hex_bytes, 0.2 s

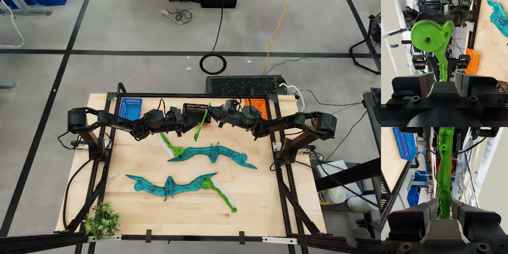R 87 821 461, -92 1 38, -2 -100 -2, 17. L 28 823 398, 99 5 16, -5 100 0, 36. Camera 1035, 1 91 42, 100 -1 0

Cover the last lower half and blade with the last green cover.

81680180B7EE81680BFFF8017F881981E8008138BE
